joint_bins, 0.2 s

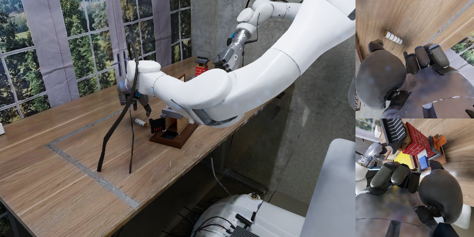R joints -23 -67 -37 -120 -118 53 -43, 464 -139 135, 71 15 -68, 23 -97 2, 20, tips -67 -145 228, -65 -175 228, -38 -144 129, -10 -143 128, 2 -156 117. L joints 24 43 39 -86 44 -11 -30, 621 172 60, -1 0 -100, 99 -14 -1, 66, tips -73 125 224, -73 205 225, -30 148 125, -9 148 127, 6 160 114. Camera -58 863 550, 51 -71 -48, -81 -58 0

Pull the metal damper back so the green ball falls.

128 128 128 128 128 128 127 47 128 128 128 128 128 128 128 128 128 128 128 128 128 128 128 128 128 128 128 128 128 128 185 128 128 128 128 128 128 128 128 128 128 128 128 128 128 128
